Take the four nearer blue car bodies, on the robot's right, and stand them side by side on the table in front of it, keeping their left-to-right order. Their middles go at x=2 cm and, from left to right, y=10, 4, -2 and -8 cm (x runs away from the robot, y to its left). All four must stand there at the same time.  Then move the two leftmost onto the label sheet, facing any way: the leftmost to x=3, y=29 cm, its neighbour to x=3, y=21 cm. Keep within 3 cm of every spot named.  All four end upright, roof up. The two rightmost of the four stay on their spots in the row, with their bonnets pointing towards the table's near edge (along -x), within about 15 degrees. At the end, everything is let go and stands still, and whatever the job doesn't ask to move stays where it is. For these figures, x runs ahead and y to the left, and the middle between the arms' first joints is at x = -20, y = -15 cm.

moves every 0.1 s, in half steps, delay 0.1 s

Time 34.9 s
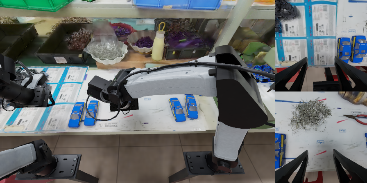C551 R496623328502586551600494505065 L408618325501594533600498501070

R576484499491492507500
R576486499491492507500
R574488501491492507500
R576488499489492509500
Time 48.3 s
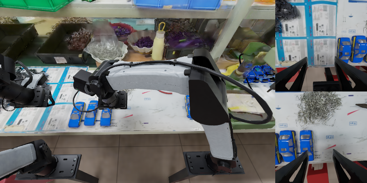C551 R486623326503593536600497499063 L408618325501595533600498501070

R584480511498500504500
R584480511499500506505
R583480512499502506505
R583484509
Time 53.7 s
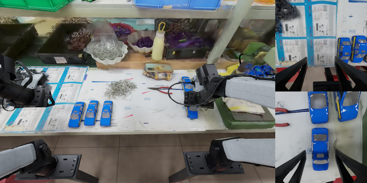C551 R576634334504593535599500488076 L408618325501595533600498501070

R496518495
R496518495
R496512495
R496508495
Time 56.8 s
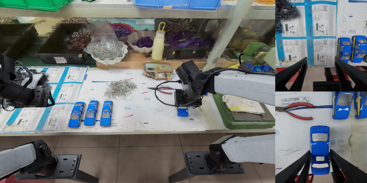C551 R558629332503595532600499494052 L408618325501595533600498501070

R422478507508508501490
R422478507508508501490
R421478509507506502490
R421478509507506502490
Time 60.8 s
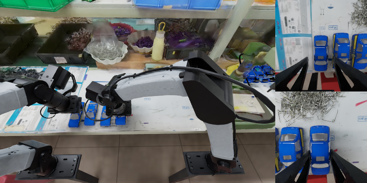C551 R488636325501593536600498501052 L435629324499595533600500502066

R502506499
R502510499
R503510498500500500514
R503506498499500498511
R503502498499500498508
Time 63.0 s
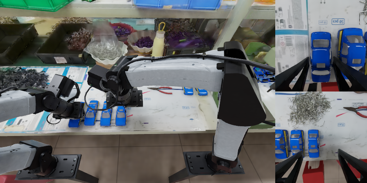C551 R496618325502593536600497502093 L434639324500594533600500502062

R529468505
R526470505
R525472503
R521474501
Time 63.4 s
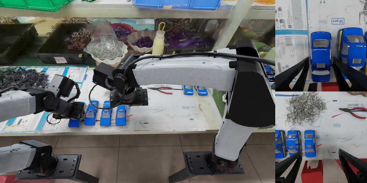C551 R500617326503593536600496502096 L434639324499594533600500501062

R518472501
R521472501499500506500
R520474502499500506500
R515476503499502506500
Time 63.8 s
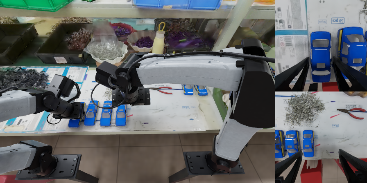C551 R501616326502593536600496502096 L434639324499595533600500500062

R511478501499502506500
R508478501499502506500
R508478501499502506500
R508478501499502506500
R507480502499500506500
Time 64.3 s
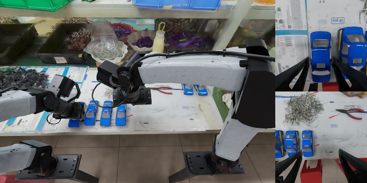C551 R502615326502593536600497502096 L434639324499595533600501500062

R503488500
hold
hold
hold
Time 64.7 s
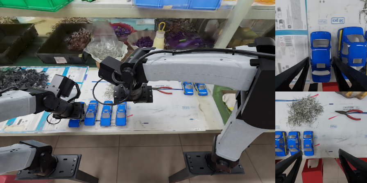C551 R503613326500593536600499502096 L434639324499595533600501500062

hold
hold
L500500500500500500464
L500500500500500500464
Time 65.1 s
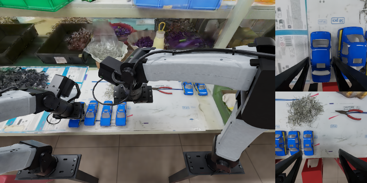C551 R503613326500593536600499502096 L434639324499595533600500500057

L500500500500500500475
L500500500500500500475
L500500500500500500475
L502486509
L504472518
L486446518
L472424519
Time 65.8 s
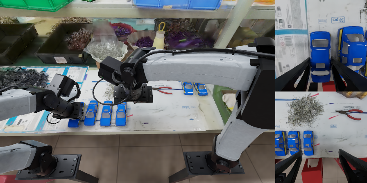C551 R503613326500593536600499502096 L434638323499595530600501500052

L450428526510500497490
L438442528513504497490
L429464520509506498490
L428472515507510499490
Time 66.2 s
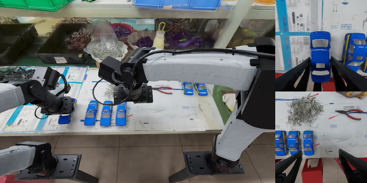C551 R503613326500593536600499502096 L424632324498596530600500506052

L429472517509514498490
L428474518507514499490
L428476518507516499490
L428478518507516499490
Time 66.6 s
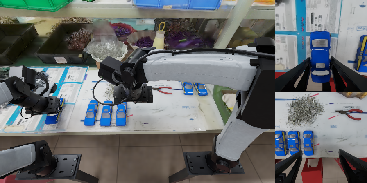C551 R503613326500593536600499502096 L411631324499596529600499508052

L426478519508516501490
L429480520508514501490
L450478521510514503490
L460488524510512503490
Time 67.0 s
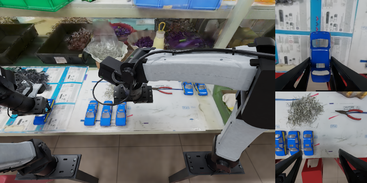C551 R503613326500593536600499502096 L399632324501596528600497506052

L463496524511510501490
L463502521508506501490
L469500519508506501490
L479492519508506501490
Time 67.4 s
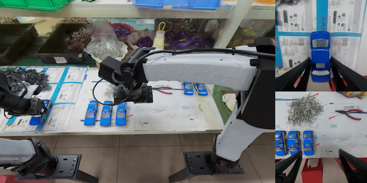C551 R503613326500593536600499502096 L394634324501596529600497504052

L485486517508504501490
L491490517508504501490
L491494517508502501490
L491502515506502501490
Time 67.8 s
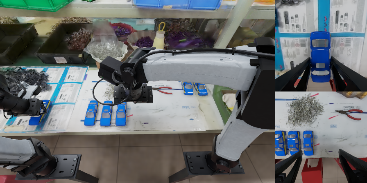C551 R503613326500593536600499502096 L393635325501595530600498502052

L495504509
L498508507
L499510506
L500512503
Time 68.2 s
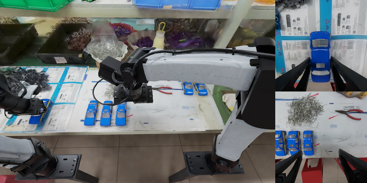C551 R503613326500593536600499502096 L392636327500595532600499502052

L503506500
hold
hold
hold
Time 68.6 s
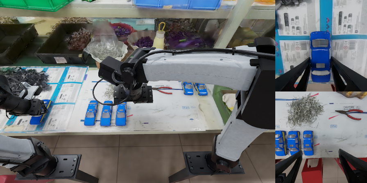C551 R503613326500593536600499502096 L392638327501595531600499502052

L501504502
L503508500
L502508499502500499519
L502506499502500499519
L500502500502500499515
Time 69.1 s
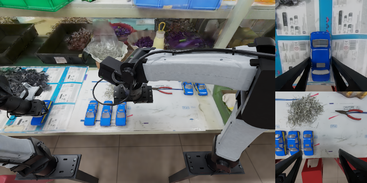C551 R503613326500593536600499502096 L392639327501595532600499501062

hold
hold
hold
L498488504
L494474512
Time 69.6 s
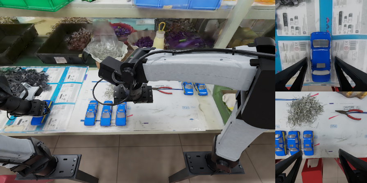C551 R503613326500593536600499502096 L392639327501594533600498501070

L497438512
L495400519
L517400522509500505500
L538414523512498509500
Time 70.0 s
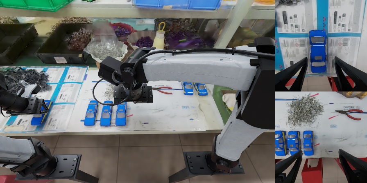C551 R503613326500593536600499502096 L393632325504596529600495501070

L565446515508498507500
L569466510504494505500
L572482502501490504500
L575496489497488502500
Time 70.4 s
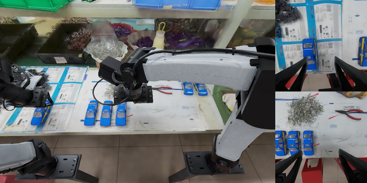C551 R503613326500593536600499502096 L404623329504594534600497496070

L576500487497486502500
L571498488497484502500
L570498489498484504500
L567498488498484504500
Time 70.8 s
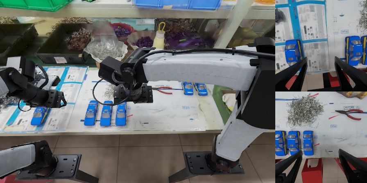C551 R503613326500593536600499502096 L419623328505594533600496494070

L567498488498482504500
L565498490499482506500
L564498491499482506500
L563498494501480507500
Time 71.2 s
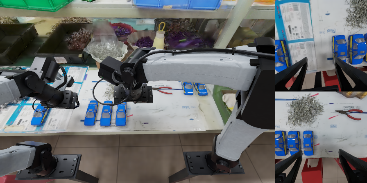C551 R503613326500593536600499502096 L434624327506594532600496492070

L559498497502480506500
L551492504504480505500
L535484513508482504500
L532482518511484504500
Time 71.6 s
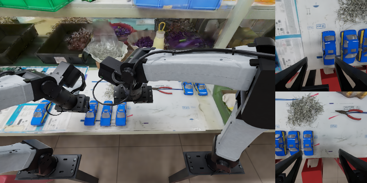C551 R503613326500593536600499502096 L444627323503596528600498494070

L530482519512486503500
L529482521512488503500
L522484521512490503500
L517486522511492501500
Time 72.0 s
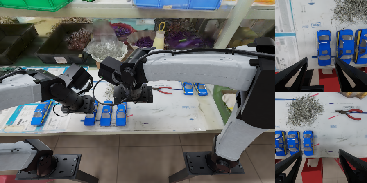C551 R503613326500593536600499502096 L449628323501596528600499497070

L516488521511492501500
L512488519511494501500
L509492518510494503500
L505498516511494504500
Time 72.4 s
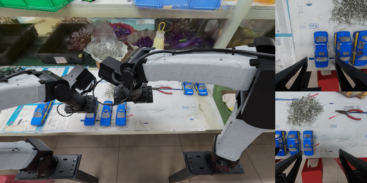C551 R503613326500593536600499502096 L451629324502596529600498499070

L504500512508496504500
L499498508506496505500
L495498504505496506500
L495498504505496506500
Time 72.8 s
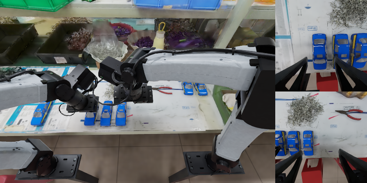C551 R503613326500593536600499502096 L452629325503595531600497499070

L495498504505496506500
L495498504505496506500
L495498504505496506500
L495498504
L497498502
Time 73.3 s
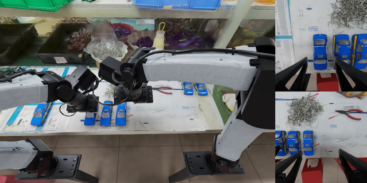C551 R503613326500593536600499502096 L452629326500595532600500500070

hold
hold
hold
hold
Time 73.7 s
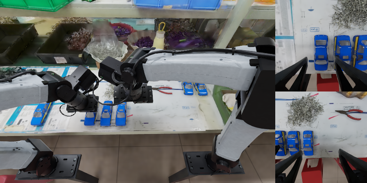C551 R503613326500593536600499502096 L451628326499594533600501501070

L503516500
L501530502
L499530498
L496530495
L499524498
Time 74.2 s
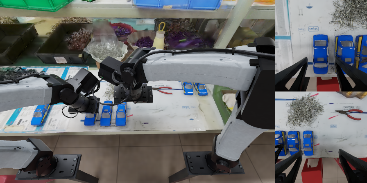C551 R503613326500593536600499502096 L452632326499594534600501501070

L498524497
L498522497
L498520497
L498518497
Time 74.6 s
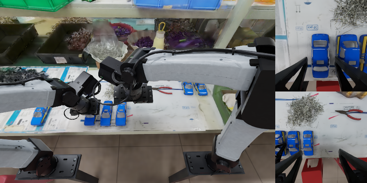C551 R503613326500593536600499502096 L452636326499594534600501501070

L498518497
L499518498
L498514497
L498508497
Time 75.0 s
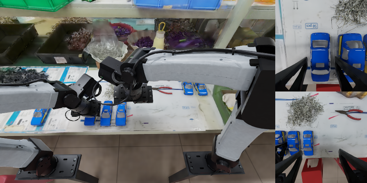C551 R503613326500593536600499502096 L452638326499594534600501501070

hold
hold
hold
L499502498499502498460
L499502498499502498460
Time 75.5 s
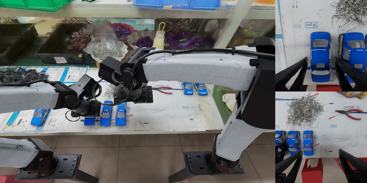C551 R503613326500593536600499502096 L452639326499594533600501501061

L500502500499502498475
L500502500499502498475
L500502497499502498475
L504488505
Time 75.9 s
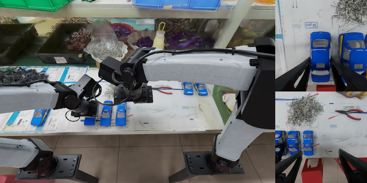C551 R503613326500593536600499502096 L452639326499594534600501501052

L507474512
L493448513
L479424516
L462424522508500494490
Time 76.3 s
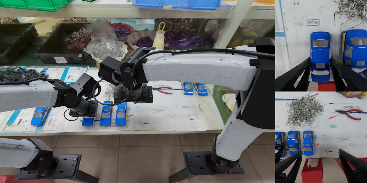C551 R503613326500593536600499502096 L449637324497596529600503500052

L452436527512502493490
L439458519509504495490
L434472513505506496490
L430482504503508498490
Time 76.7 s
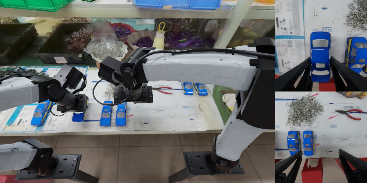C551 R503613326500593536600499502096 L439630327498595532600501505052

L429492497500510500490
L431494496500512500490
L434492496502512499490
L432496494502512499490
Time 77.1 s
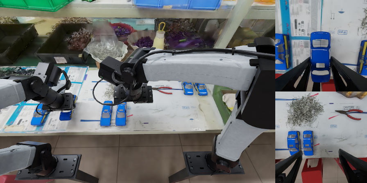C551 R503613326500593536600499502096 L425629328497595532600501507052

L439498497500514497490
L462496499500514497490
L476508501502514499490
L482516504503512498490
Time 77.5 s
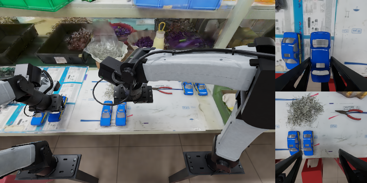C551 R503613326500593536600499502096 L415630326498595532600501506052

L480520503502508496490
L486518501500506497490
L494506505502506496490
L499498506503504498490
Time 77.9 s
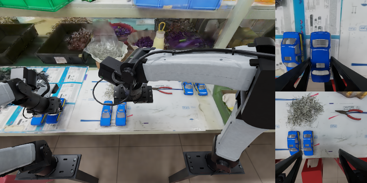C551 R503613326500593536600499502096 L412634326499595531600500503052

L501500507
L501506507
L502512503
L502508503
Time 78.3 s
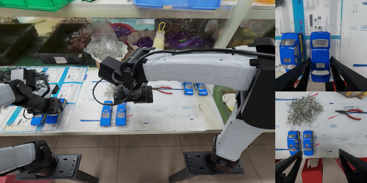C551 R503613326500593536600499502096 L411635327499595532600500502052

L502508506
L502508509
L502508506
L502502503
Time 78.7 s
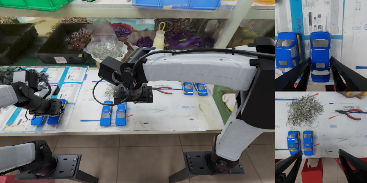C551 R503613326500593536600499502096 L411637327499595532600500502052

L502498506
L502496506
L502496506
L502494506
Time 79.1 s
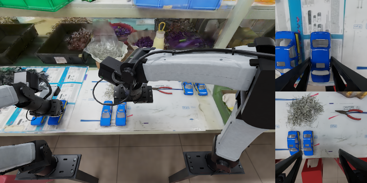C551 R503613326500593536600499502096 L411638327499595532600500502052

L502494506
L501494504
L499496506
L498496504
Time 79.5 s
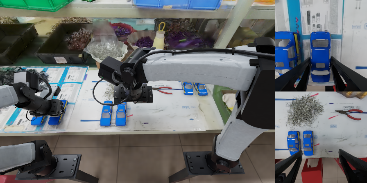C551 R503613326500593536600499502096 L412638327500595532600499502052

L498496504
L498496504
L498496504
L498496504
L498496504
L498496504
L498496504
L498496504
L498496504
L498496504
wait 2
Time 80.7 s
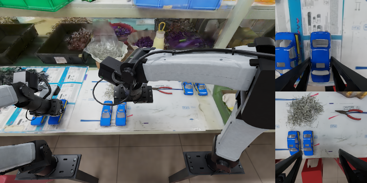C551 R503613326500593536600499502096 L411638327500595533600499502052

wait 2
L502504499
L502510496
L502510496499500498519
L503512490496500498519
L504512489496500498515
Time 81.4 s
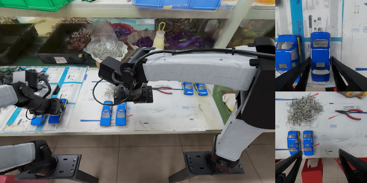C551 R503613326500593536600499502096 L411637328500594534600499502062

L504510489
L504512489
L504512489
L502496499
L501484504
L499454506
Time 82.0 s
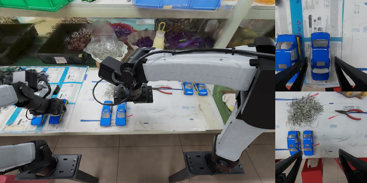C551 R503613326500593536600499502096 L411637328500594533600499502069

L499426511
L497410510506500501515
L498404507508500504515
L500404500508500504521
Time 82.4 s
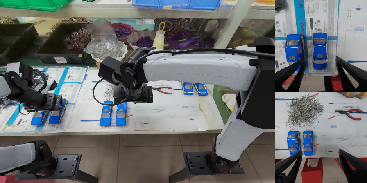C551 R503613326500593536600499502096 L412628327502596529600498502080

L499406493507500502514
L498434497507500502507
L496462505507500502500
L498484501
